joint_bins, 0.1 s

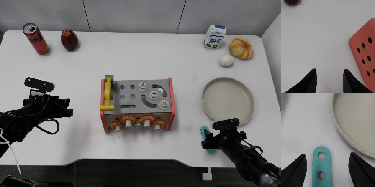R joints 7 68 -6 -23 -7 13, 219 -279 70, 63 12 -77, 26 -97 6, 51. L joints -15 58 -33 -5 27 0, 263 232 189, 61 -21 -76, -22 -97 9, 31. Camera -2 -5 851, 41 -1 -91, 3 -100 3

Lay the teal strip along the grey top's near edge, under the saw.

128 128 128 128 128 128 132 128 126 130 131 127 127 80
